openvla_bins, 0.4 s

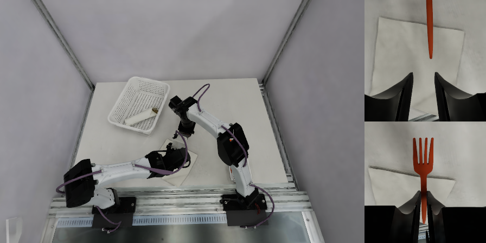R 24 72 986, 9 39 92, 95 24 -20, 7. L -28 171 917, 23 -21 95, 94 30 -16, 29. Camera 983, -2 -51 -86

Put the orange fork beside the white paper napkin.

128 128 128 128 129 127 0 128 128 128 128 128 128 83
